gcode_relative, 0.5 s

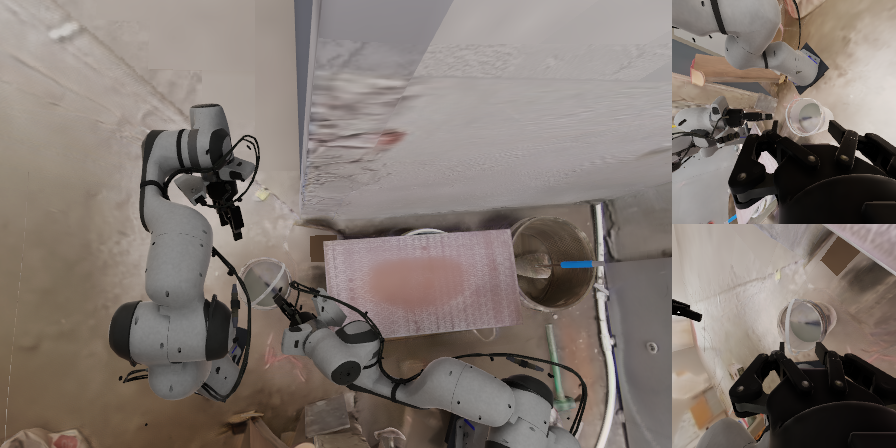R 197 310 327, 29 54 -79, -36 -70 -62, 59. L 332 504 428, -68 -37 -63, 34 60 -72, 89. Camera 213 334 1624, 19 -7 -98, 31 -94 13

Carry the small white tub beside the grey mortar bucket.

T1 G91 G1 X0.2 Y0.0 Z1.2 A-0.1 B-0.1 C-0.2 S60.0
